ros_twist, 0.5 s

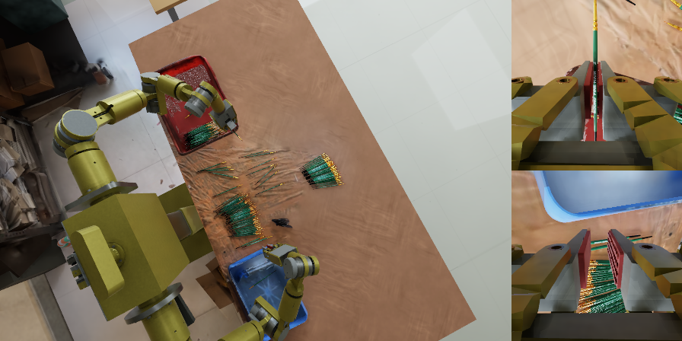R 351 -282 77, -37 15 -92, -92 9 38, 16. L 462 278 115, 5 -19 -98, -97 -25 0, 4. Camera 426 -26 1287, 4 7 -100, 89 -46 0

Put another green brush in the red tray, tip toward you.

right_twist: {linear: {x: 0.033, y: 0.049, z: -0.003}, angular: {x: 0.11, y: -0.18, z: 0.38}}
right_gripper: {position: 0.018}
left_twist: {linear: {x: -0.028, y: 0.044, z: -0.001}, angular: {x: 0.00, y: 0.01, z: -0.46}}
left_gripper: {position: 0.000}
